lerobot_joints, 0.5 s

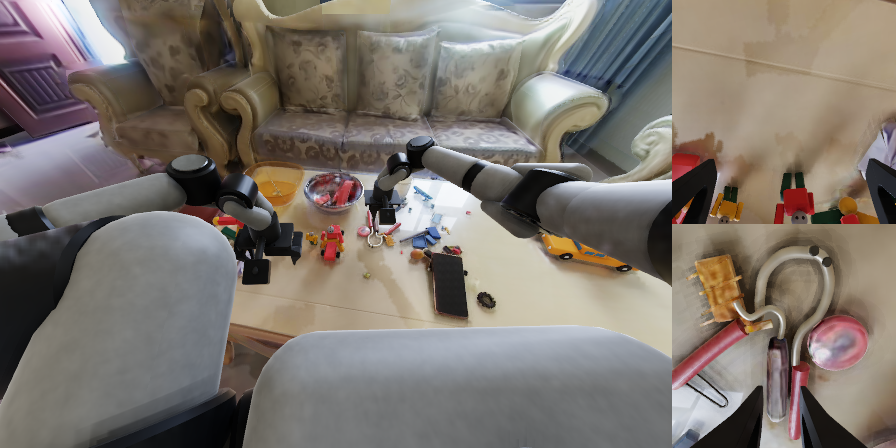R joints -53 16 -43 -58 -53 -64 -72, 557 -85 57, 0 1 -100, 2 100 1, 21. L joints -17 83 -15 -142 -20 -48 -86, 349 197 130, -1 4 -100, -2 100 4, 89. Torso joints 280. Base. Camera 65 61 538, 70 -2 -72, -2 -100 0
{"right_j1.pos": -52.9, "right_j2.pos": 16.5, "right_j3.pos": -43.4, "right_j4.pos": -58.5, "right_j5.pos": -52.7, "right_j6.pos": -64.3, "right_j7.pos": -71.6, "right_grip.pos": 24, "left_j1.pos": -16.9, "left_j2.pos": 83.0, "left_j3.pos": -15.3, "left_j4.pos": -141.9, "left_j5.pos": -20.3, "left_j6.pos": -47.7, "left_j7.pos": -86.3, "left_grip.pos": 99, "t1.pos": 280.0, "forward.pos": 0.0, "left.pos": 0.0, "turn_left.pos": 0.0}

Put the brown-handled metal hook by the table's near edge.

{"right_j1.pos": -50.0, "right_j2.pos": 17.9, "right_j3.pos": -44.0, "right_j4.pos": -60.5, "right_j5.pos": -55.2, "right_j6.pos": -60.7, "right_j7.pos": -69.5, "right_grip.pos": 24, "left_j1.pos": -16.9, "left_j2.pos": 83.0, "left_j3.pos": -15.3, "left_j4.pos": -141.9, "left_j5.pos": -20.3, "left_j6.pos": -47.7, "left_j7.pos": -86.3, "left_grip.pos": 99, "t1.pos": 280.0, "forward.pos": -0.2, "left.pos": 0.0, "turn_left.pos": 0.0}
